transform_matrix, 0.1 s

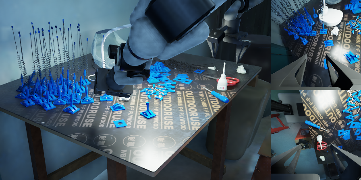R 314 -177 147, 4 0 -100, 100 1 4, 89. L 465 241 102, 72 -23 -66, -49 -84 -24, 56. Camera -210 805 486, 64 -65 -40, -71 -70 -1
right matrix: -0.006 0.999 0.036 0.314 1.000 0.006 -0.001 -0.177 -0.002 0.036 -0.999 0.147; gripper: 0.089
left matrix: 0.494 -0.493 0.716 0.465 -0.496 -0.836 -0.234 0.241 0.714 -0.240 -0.658 0.102; gripper: 0.056

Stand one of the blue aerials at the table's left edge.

left matrix: 0.489 -0.370 0.790 0.485 -0.368 -0.908 -0.198 0.248 0.791 -0.194 -0.581 0.092; gripper: 0.050
